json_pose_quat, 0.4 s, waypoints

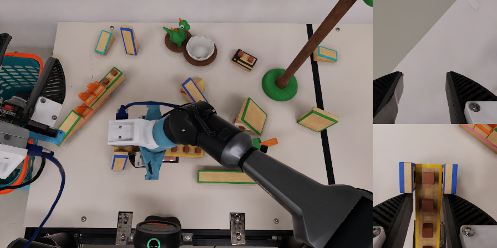R 238 103 85, -1 55 -83, 100 4 2, 33. L 303 195 378, 93 -34 13, -13 -66 -74, 49. Camera 117 -22 690, 28 1 -96, 1 -100 0
{"right": {"position": [0.238, 0.103, 0.085], "rotation": [0.203, -0.662, -0.691, -0.207], "gripper": 0.033}, "left": {"position": [0.303, 0.195, 0.378], "rotation": [0.187, -0.544, 0.370, -0.729], "gripper": 0.049}}

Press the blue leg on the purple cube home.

{"right": {"position": [0.238, 0.102, 0.078], "rotation": [0.199, -0.666, -0.689, -0.205], "gripper": 0.051}, "left": {"position": [0.306, 0.198, 0.373], "rotation": [0.191, -0.552, 0.370, -0.723], "gripper": 0.050}}
